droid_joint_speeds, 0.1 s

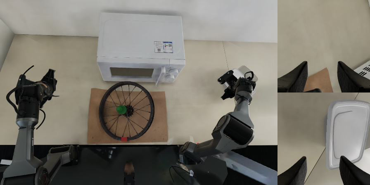R joints -37 100 -69 -12 40 -61, 319 -557 148, 23 -36 -90, 51 -75 43, 47. L joints 6 69 -60 5 59 -66, 283 350 256, 44 14 -89, 86 -34 37, 41. Camera 17 2 984, 32 -6 -95, -1 -100 6

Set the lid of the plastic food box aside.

[-0.01, 0.06, -0.02, 0.00, -0.04, 0.00, 0.54, 0.00, 0.00, 0.00, 0.00, 0.00, 0.00, 0.57]
